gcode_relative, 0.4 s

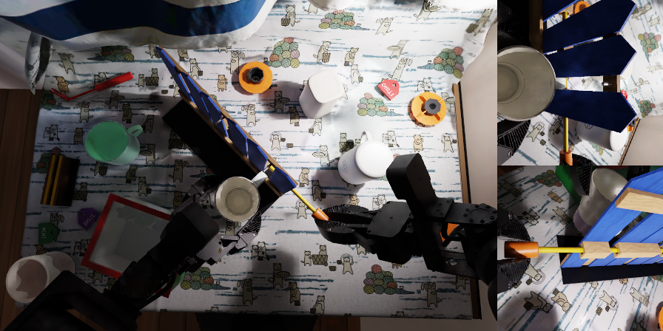R 143 -114 114, 8 62 -78, 64 -63 -43, 20. L 180 49 135, 52 -53 -67, -71 -71 0, 80. Camera 157 24 691, 15 2 -99, 2 -100 -1

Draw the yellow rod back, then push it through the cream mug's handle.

T1 G91 G1 X0.0 Y0.0 Z0.0 A0.0 B0.0 C0.0 S15.5
T2 G91 G1 X7.6 Y-7.1 Z-0.1 A-0.1 B0.1 C0.1 S39.6
